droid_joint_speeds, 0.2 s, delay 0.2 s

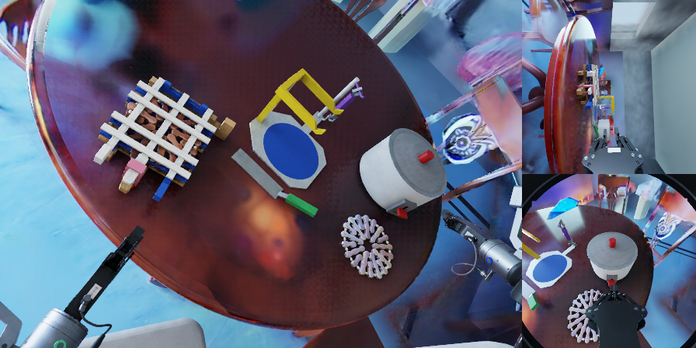R joints -60 38 60 -108 59 34 8, 283 -631 182, 74 -28 -61, -35 -94 0, 0. L joints 23 50 40 -110 -113 -6 -31, 306 71 122, 74 -67 0, 0 1 100, 18. Camera 136 197 697, 38 -51 -77, -22 -86 46

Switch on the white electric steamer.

[0.00, 0.00, 0.00, 0.00, 0.00, 0.00, 0.00, 1.00, 0.00, 0.00, 0.00, 0.00, 0.00, 0.00, 0.00, 0.73]
